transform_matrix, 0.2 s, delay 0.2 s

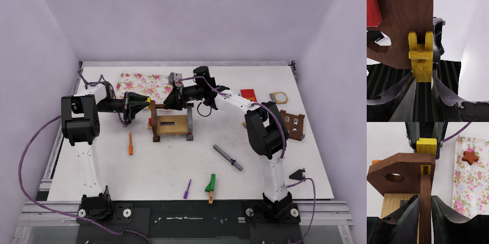R 394 90 150, -4 96 -26, 100 4 1, 14. L 392 165 168, 3 -99 -12, 100 3 -1, 23. Camera -189 24 952, 53 -1 -85, 0 -100 0
right matrix: -0.021 0.999 -0.037 0.394 0.261 0.041 0.965 0.090 0.965 0.011 -0.261 0.150; gripper: 0.014
left matrix: -0.010 0.999 0.031 0.392 0.121 0.032 -0.992 0.165 -0.993 -0.006 -0.121 0.168; gripper: 0.023

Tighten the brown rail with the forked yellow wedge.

right matrix: -0.017 0.999 -0.038 0.393 0.264 0.041 0.964 0.086 0.965 0.006 -0.264 0.151; gripper: 0.038
left matrix: -0.034 0.999 0.035 0.392 0.112 0.038 -0.993 0.166 -0.993 -0.030 -0.113 0.173; gripper: 0.047
